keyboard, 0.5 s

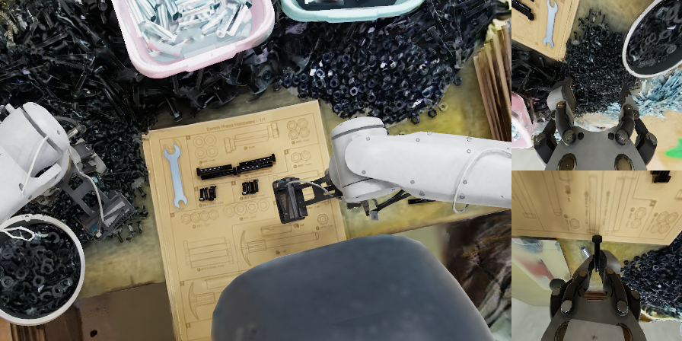R 146 1183 170, 0 100 0, -24 0 97, 8. L -281 1076 161, 0 100 0, -74 0 -67, 79. Camera 1242, 0 99 16, 100 0 0

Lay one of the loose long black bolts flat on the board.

R> a47 f10 s16 e3 x8
